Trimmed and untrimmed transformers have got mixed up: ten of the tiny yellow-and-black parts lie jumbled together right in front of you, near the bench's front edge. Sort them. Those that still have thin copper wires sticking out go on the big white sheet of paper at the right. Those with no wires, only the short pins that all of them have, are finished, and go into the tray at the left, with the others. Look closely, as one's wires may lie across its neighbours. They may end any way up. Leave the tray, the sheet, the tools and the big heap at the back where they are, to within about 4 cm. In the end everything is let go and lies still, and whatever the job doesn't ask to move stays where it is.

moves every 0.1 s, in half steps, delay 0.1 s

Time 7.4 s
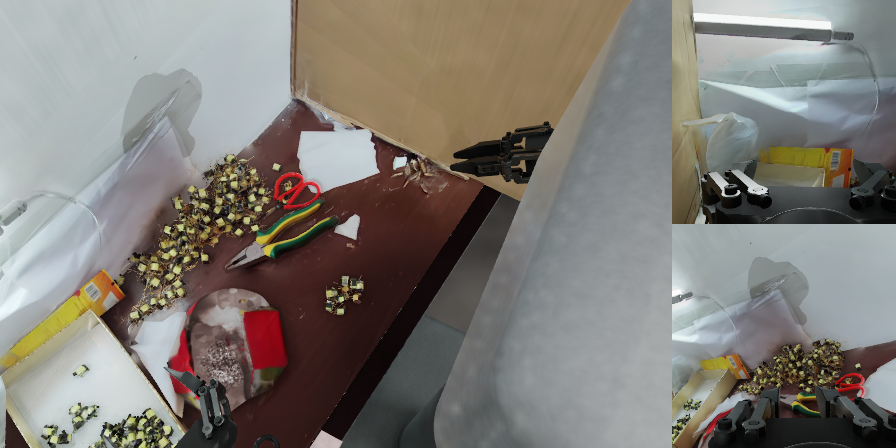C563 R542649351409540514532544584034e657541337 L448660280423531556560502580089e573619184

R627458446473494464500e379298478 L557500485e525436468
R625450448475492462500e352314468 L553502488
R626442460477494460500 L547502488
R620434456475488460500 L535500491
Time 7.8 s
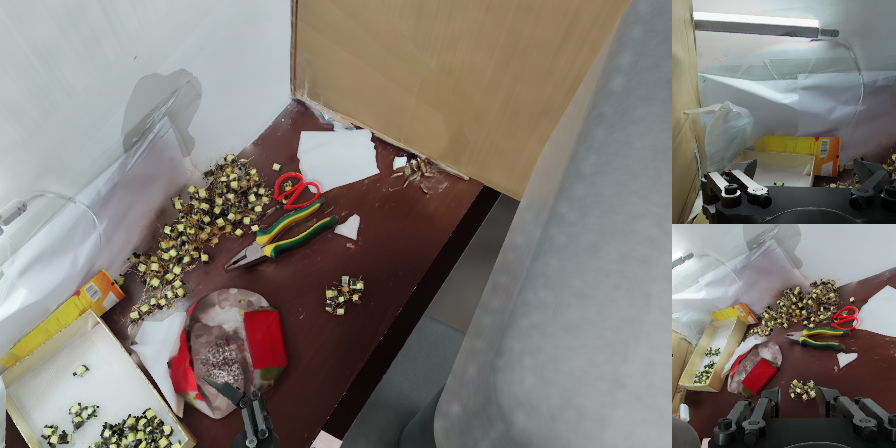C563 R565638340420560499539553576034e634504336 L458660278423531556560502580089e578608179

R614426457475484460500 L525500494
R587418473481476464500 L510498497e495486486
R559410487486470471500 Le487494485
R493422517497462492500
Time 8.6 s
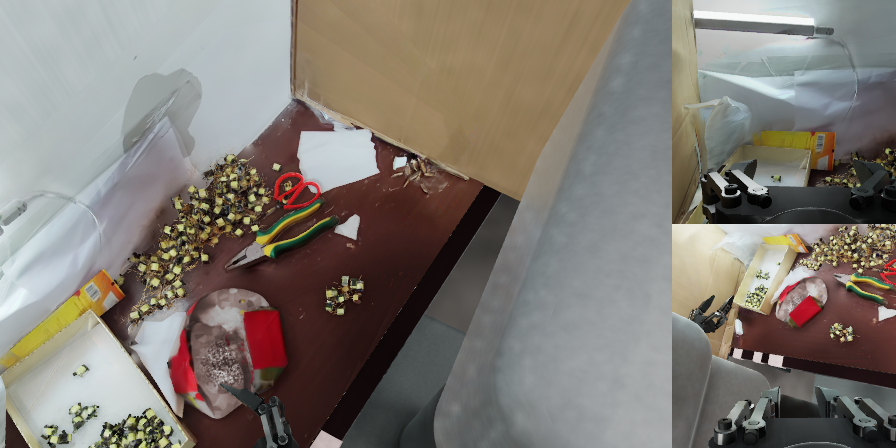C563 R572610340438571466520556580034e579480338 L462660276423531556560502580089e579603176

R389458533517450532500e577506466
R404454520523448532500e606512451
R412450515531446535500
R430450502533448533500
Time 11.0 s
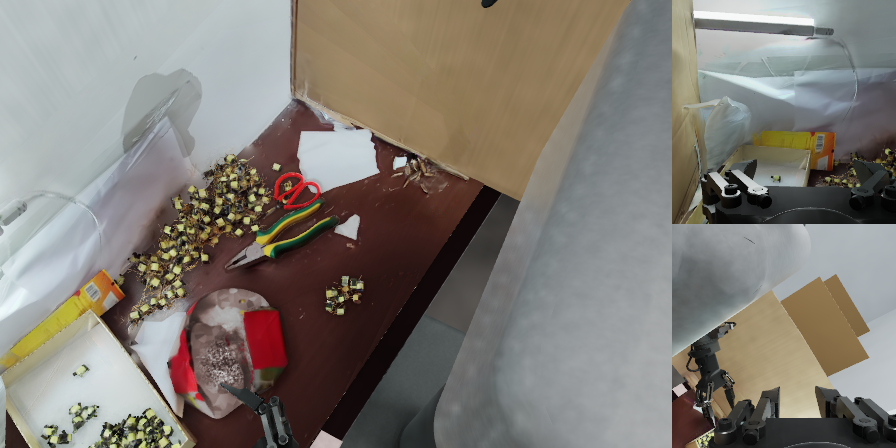C563 R524563328448533421443418503034e652544367 L462660276423531556560502580089e579603176

hold
R498496500498500500500e500504506
R492486499490502501500e497512516
R484472499480502502500e492524529
R476456498470500504500e486538547
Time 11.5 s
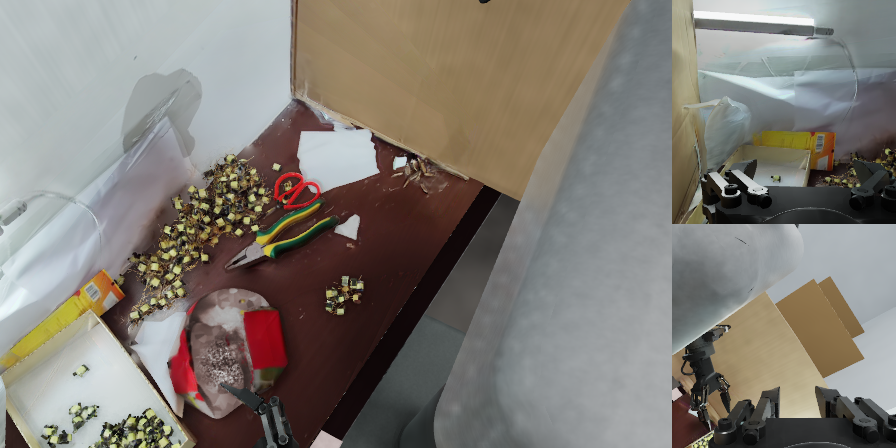C563 R523562328447529421443418508034e651546369 L462660276423531556560502580089e579603176

R468446499460500503500e477550564
R462440501452498500500e466558575
R456438500448496496500e453562584
R448442498445492489500e436564593
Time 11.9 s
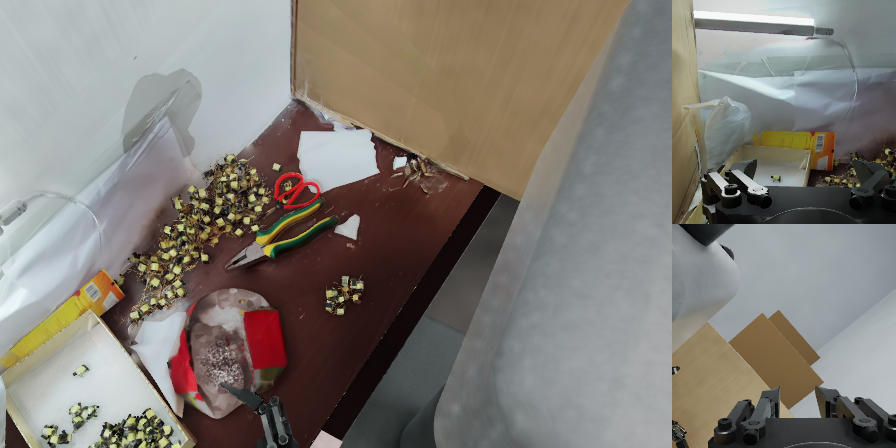C563 R516551328446505416444424532034e646555381 L462660276423531556560502580089e579603176

R438452493445488483500e420562598
R427470484448484476500e399556600
R416490467453482466500e384544597
R410516444459480457500e368528591
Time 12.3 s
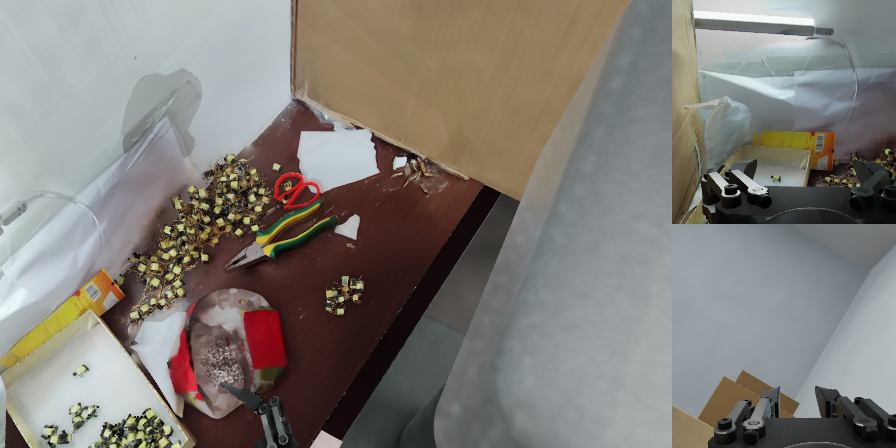C563 R501543327449480416431451553034e630566399 L462660276423531556560502580089e579603176

R408546420470476449500e353510582
R412578396485474443500e340490571
R422614377499474438500e333468556
R443648369513476435500e332446538
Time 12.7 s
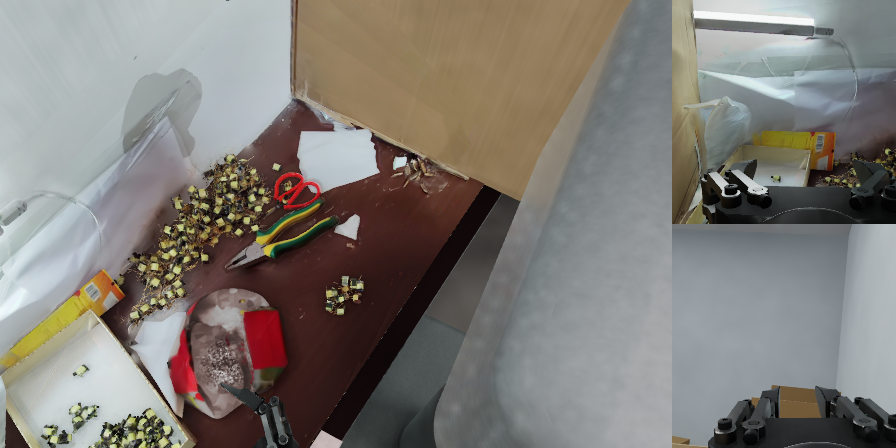C563 R482555313452484414413492549034e602567414 L462660276423531556560502580089e579603176

R464682375528480432500e336426519
R488708397542484433500e342410497
R514726431555486438500e351398478
R532736477563490443500e365390461
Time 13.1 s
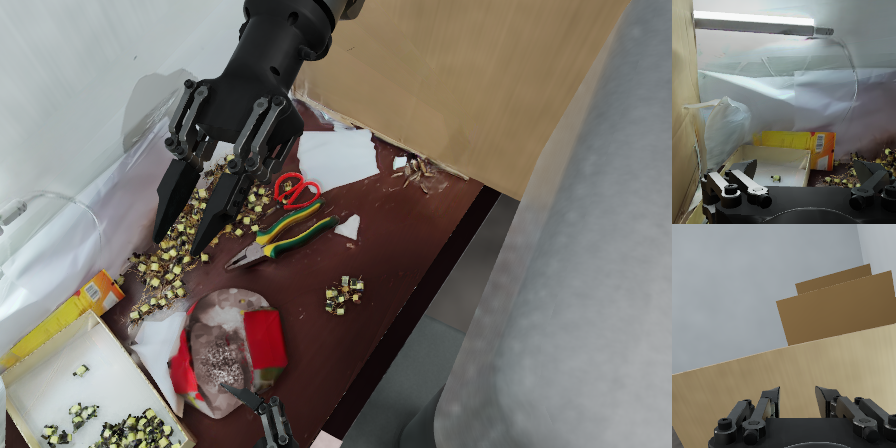C563 R476593292463524410413526543034e571553417 L462660276423531556560502580089e579603176

R544730528570494450500e380386444
R550714580576498456500e397384429
R550682623575500462500e414388421
R548648652575502468500e431398416
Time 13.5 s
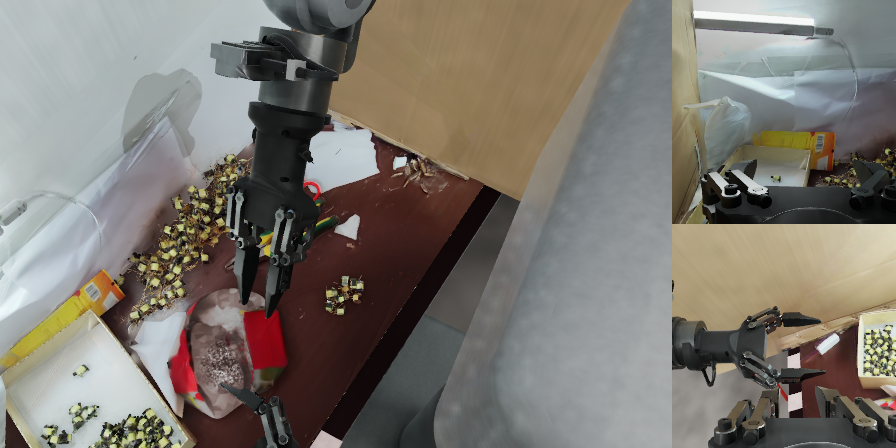C563 R484637301482573434423531556034e549532406 L462660276423531556560502580089e579603176

R540612670570504476500e445410415
R534574669564506481500e459422418
R529544659555506485500e470434427
R521520634545506488500e477448438
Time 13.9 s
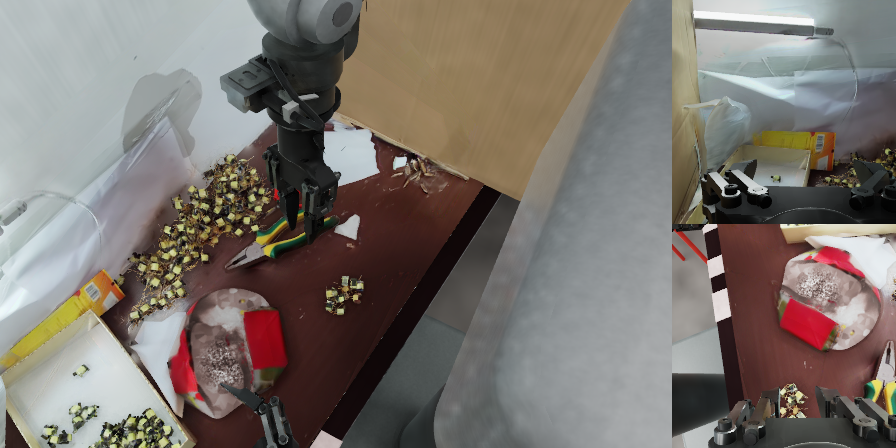C563 R492658333495597475430515570034e539515392 L462660276423531556560502580089e579603176

R514508603535504493500e486464453
R507502561520502496500e492478471
R504500524508502499500e497490488
R500498506
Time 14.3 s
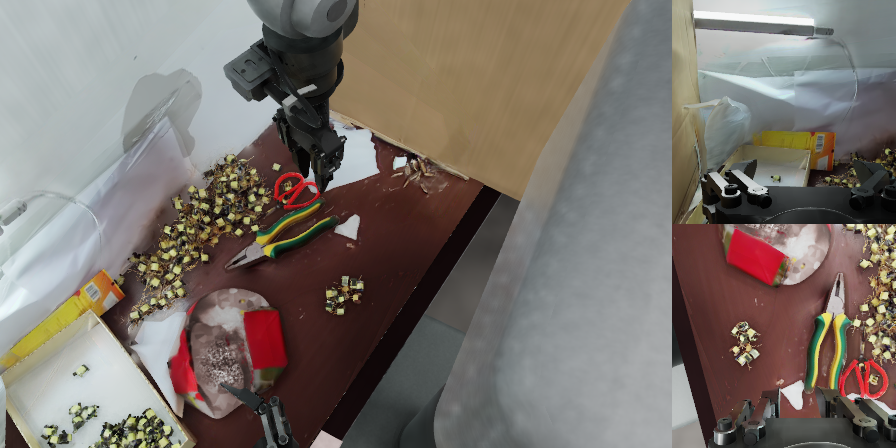C563 R495660350500600495432504573034e536509383 L462660276423531556560502580089e579603176

hold
hold
hold
R513518493
R523536488
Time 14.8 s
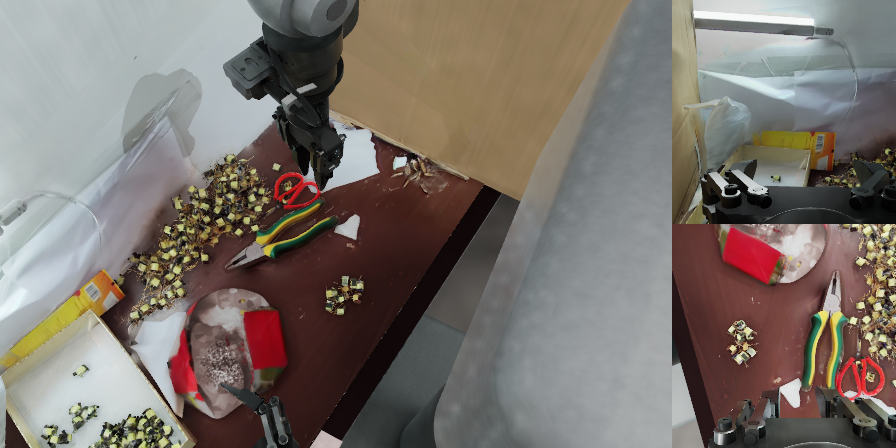C563 R495660351499600496433502574034e535509383 L462660276423531556560502580089e579603176

R544562478e447522480
R552578472e435536483
R566590473502498494500
R569594466
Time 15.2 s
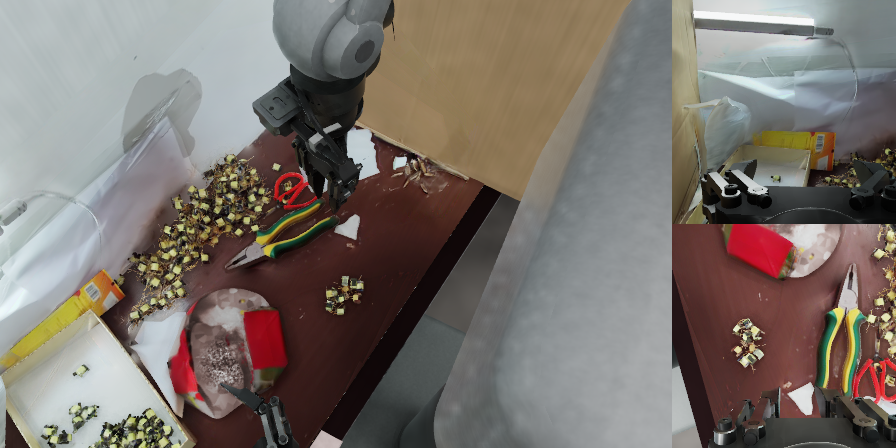C563 R500672347498600496433501574034e527515381 L462660276423531556560502580089e579603176

R567590465499498494500
R563582467e461598535
R548562476e480588543
R538548473
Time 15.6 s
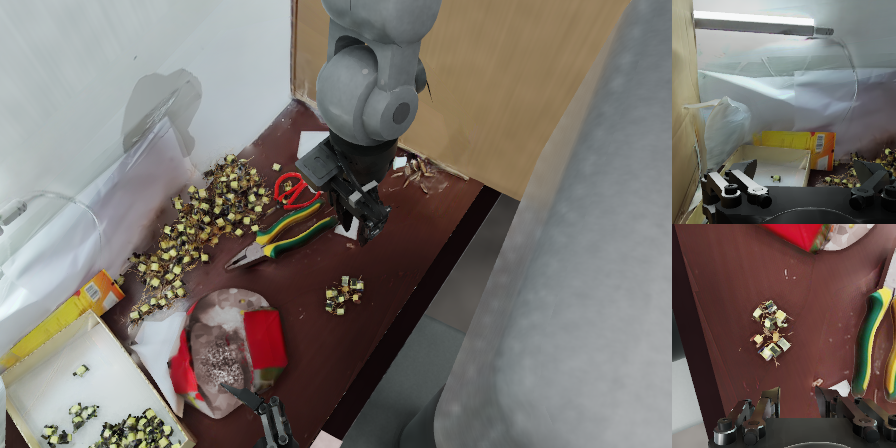C563 R511688342499600497432501573034e517529384 L462660276423531556560502580089e579603176

R519524486
R509510493
hold
hold
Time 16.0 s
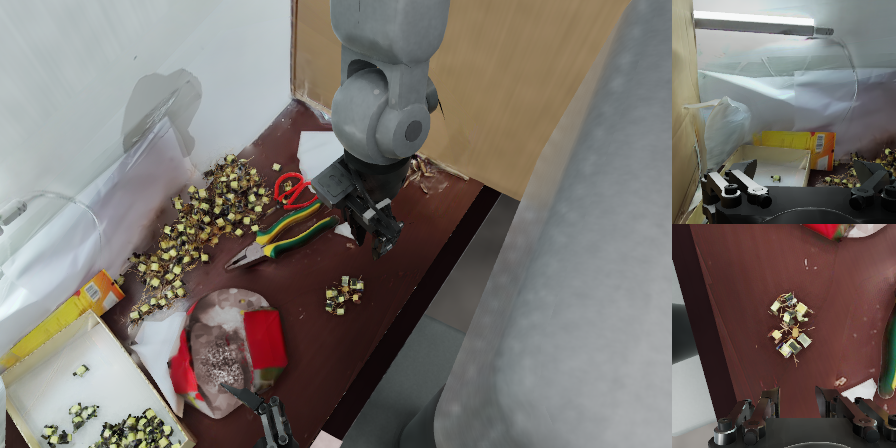C563 R514693340500600496432503574034e515537387 L462660276423531556560502580089e579603176

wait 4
R499498494498490502491
R497498490496480504491
R496504482494468505494e501510508
R494512477492458505500e497518508
R496520470489452507500
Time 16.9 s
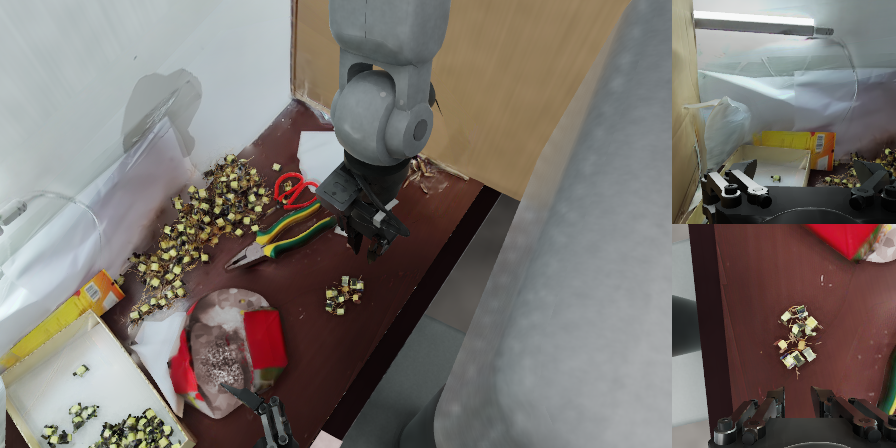C563 R513693337498600492419503559026e515537387 L462660276423531556560502580089e579603176

R494524473491446509500
R500526478491448507500
R499526482494452505500e493530507
R501522492496464504500e506532523
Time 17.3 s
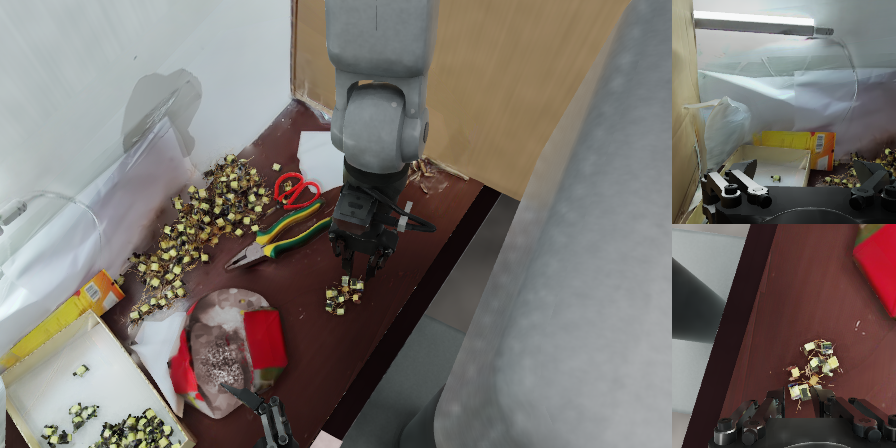C563 R511698331496599484403500525026e511541384 L462660276423531556560502580089e579603176

R499516490494476503500
R500510498496488502500
R504506504e503506506
R504502504e505504508
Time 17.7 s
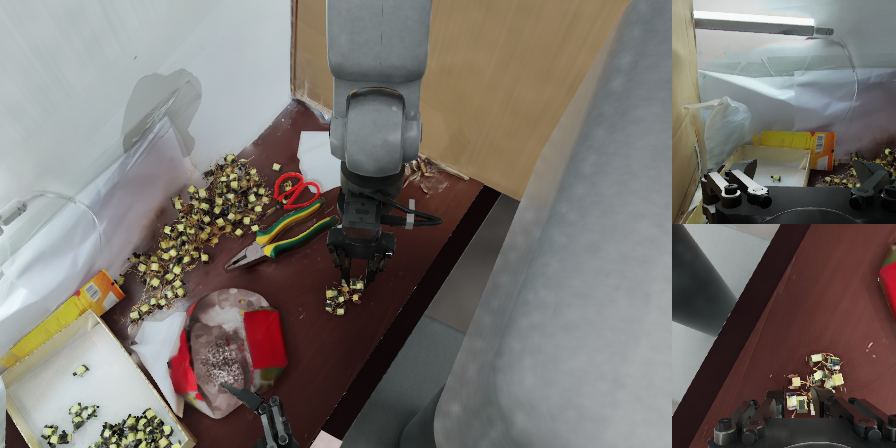C563 R510700330496598480400498509026e511544386 L462660276423531556560502580089e579603176

hold
hold
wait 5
R500508496
R500518496
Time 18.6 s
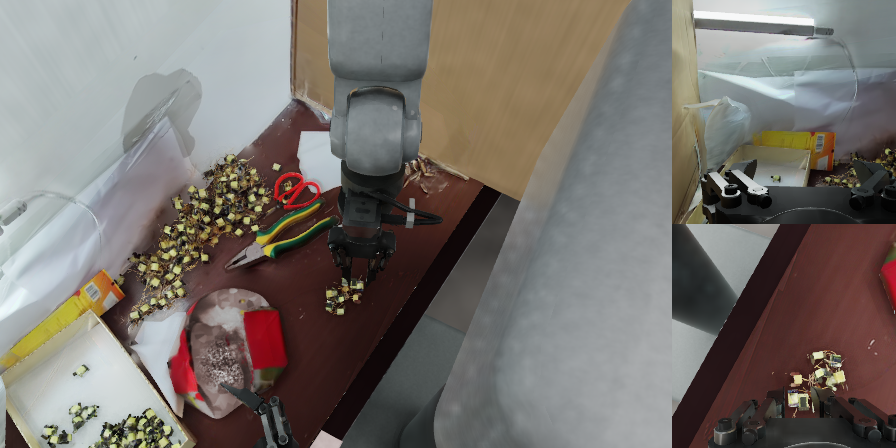C563 R511701330496598480400498509026e512546388 L462660276423531556560502580089e579603176

R500530494e501542516
R501538492e503554518
R501536488
R501532492
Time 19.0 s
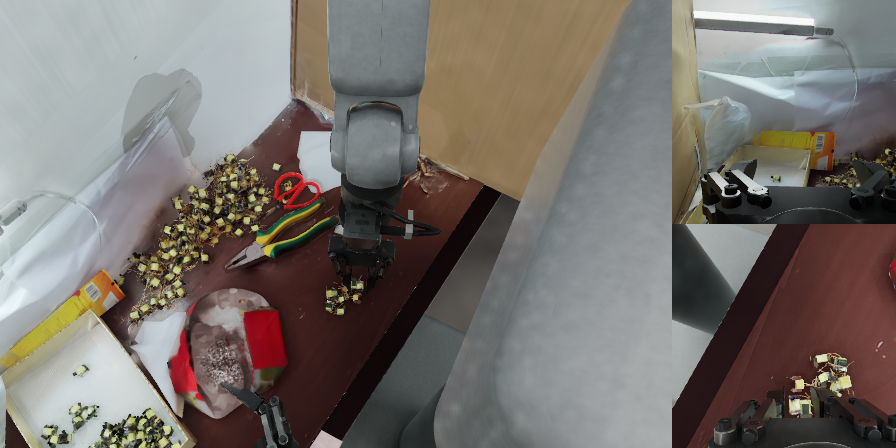C563 R511707329497598480400498509026e512552389 L462660276423531556560502580089e579603176

R498522496
R498514496e505524510
R498506496500500502481e509516513
R500502498500502500481
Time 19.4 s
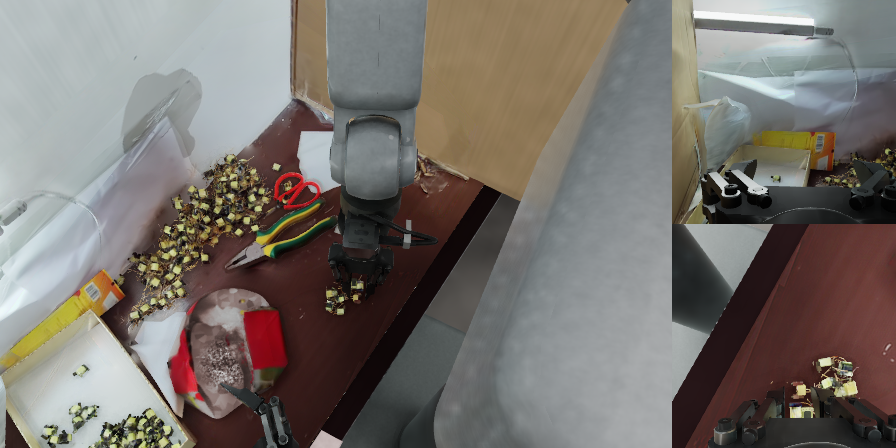C563 R511710328496598480400498509022e511557390 L462660276423531556560502580089e579603176

R500500500500500500488
hold
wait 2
R500490500
R500480500
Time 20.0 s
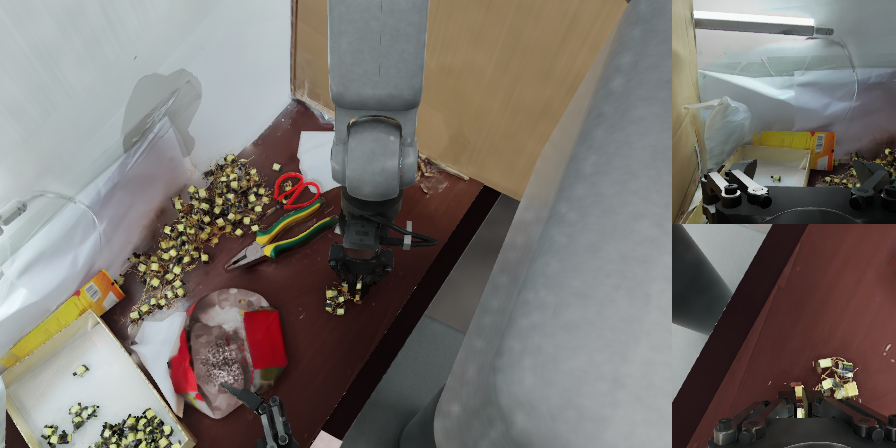C563 R511710328496598480400498509009e512557391 L462660276423531556560502580089e579603176

R498460506
R497446512
R491444533
R489448555
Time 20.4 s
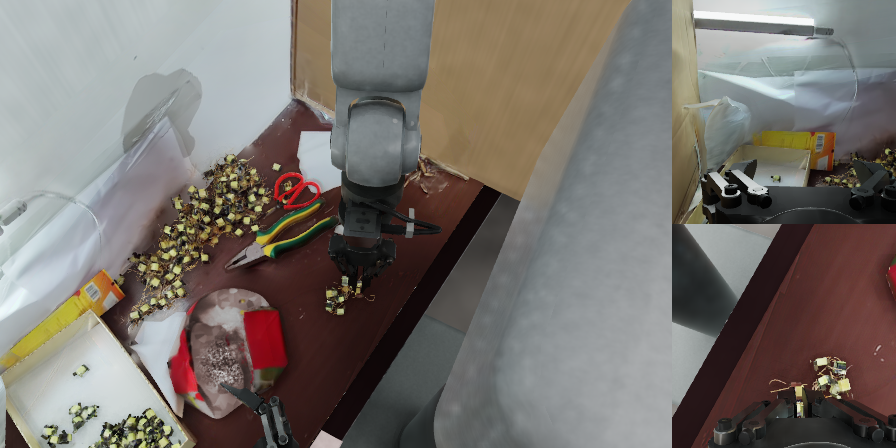C563 R511703329497598480400499509009e515550392 L462660276423531556560502580089e579603176

R484464573
R481476579
R488488553
R492494523
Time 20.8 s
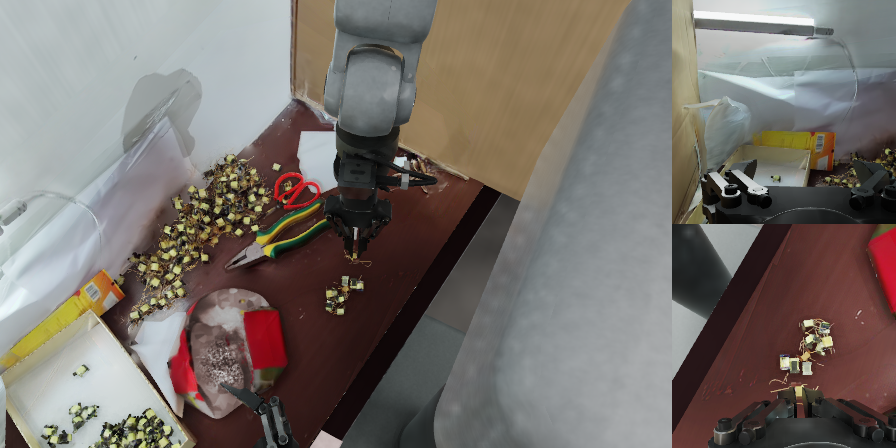C563 R509696341497598480400498509009e522540395 L462660276423531556560502580089e579603176

hold
hold
hold
R496498528502496496500
R490494553506494495500
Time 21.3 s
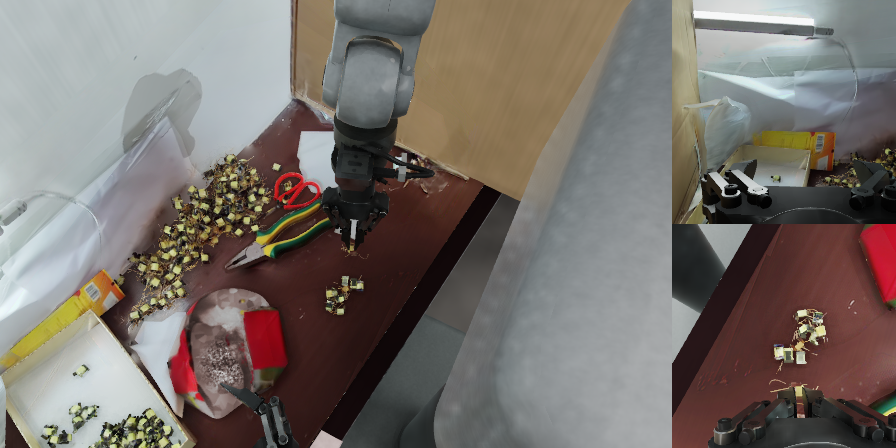C563 R509696343497598480400499509009e523538395 L462660276423531556560502580089e579603176

R472496592512490495500
R471498608513484491500
R465504630517484491500
R463508635519484492500
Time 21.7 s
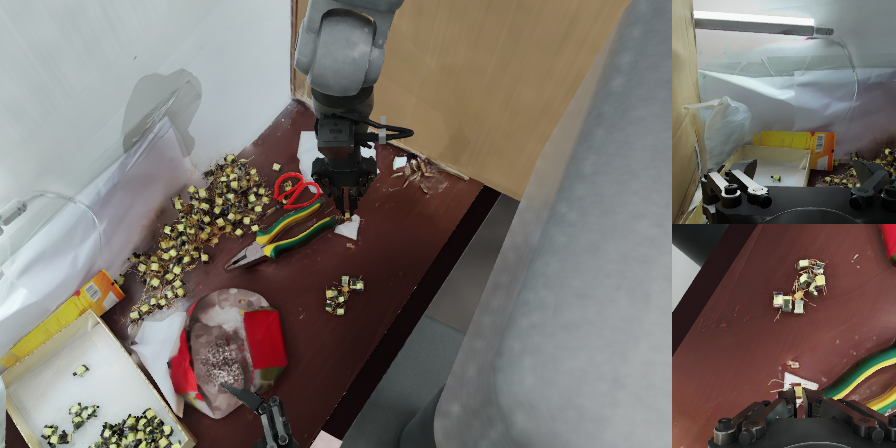C563 R507695357504599485400504501009e523535394 L462660276423531556560502580089e579603176

R467514634519482492500
R469520630521482494500
R479530613519484494500
R482538597517486493500
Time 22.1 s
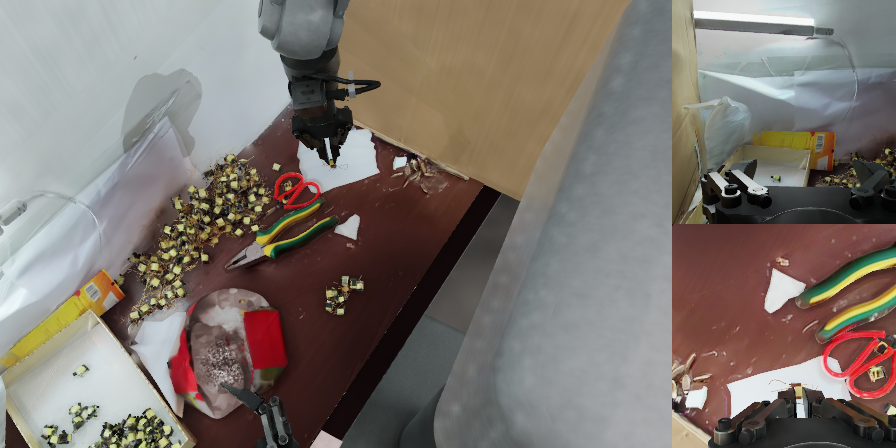C563 R500698386511599500401511488009e519536390 L462660276423531556560502580089e579603176

R488544569512490495500
R494548550508492497500e489550511
R500542524504496498500e499544516
R501536510
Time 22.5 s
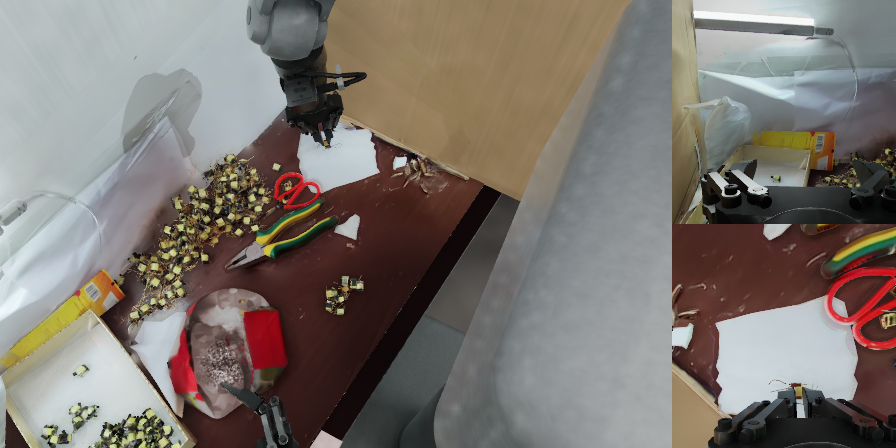C563 R498706399514599509403516482009e515544390 L462660276423531556560502580089e579603176

R500520500500500500515
R498508500500500500515
R496502500500500502512
hold
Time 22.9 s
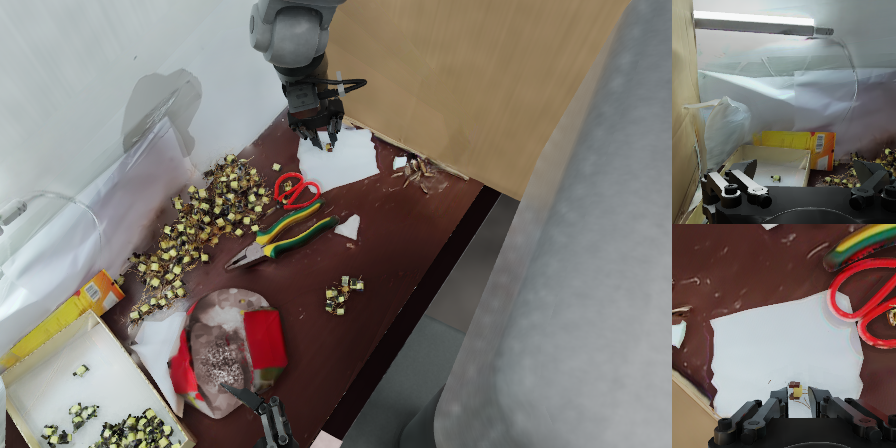C563 R498709400514599509403516482022e515547391 L462660276423531556560502580089e579603176

hold
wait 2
R501482490
R502462480
R504450448496480496514
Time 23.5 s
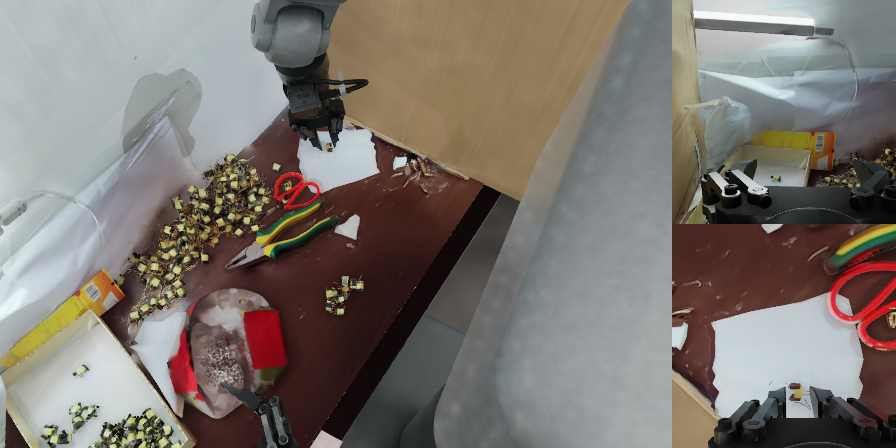C563 R499707399514599509403515482024e515545390 L462660276423531556560502580089e579603176

R507448420493460493514
R513456389491448493510e491458467
R518464377491442493500e488470471
R525478364490442495500
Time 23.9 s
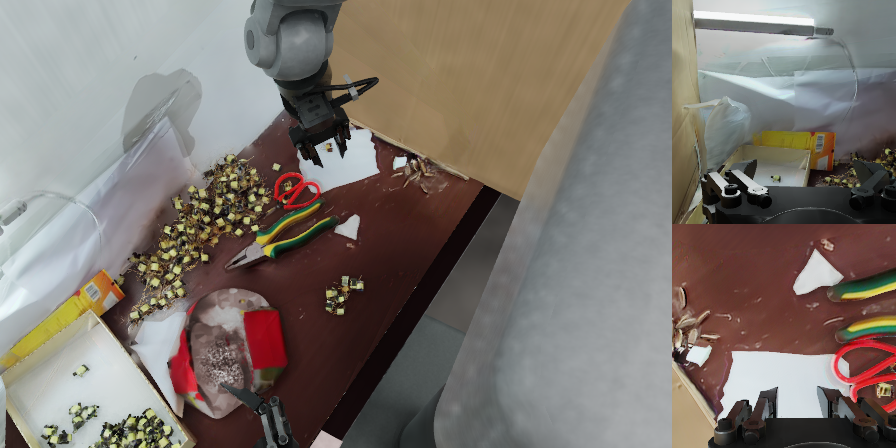C563 R501698383516598509412518455037e514537385 L462660276423531556560502580089e579603176

R527488364490444499500
R531500364486444503496e483510485
R533506368483444507500e490526501
R537514373479452506500
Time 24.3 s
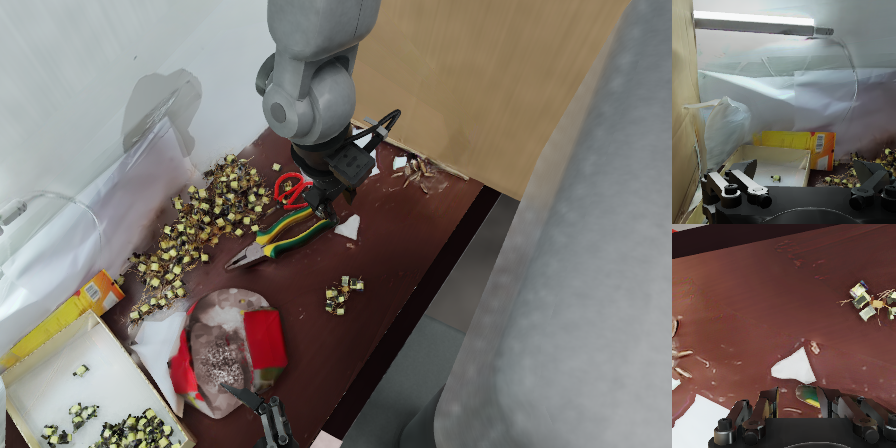C563 R505697357511599507438512423035e509536379 L462660276423531556560502580089e579603176

R538516381477456506500
R527516412483468507500e495542516
R523516438488476503500e505548533
R515510465490490501500
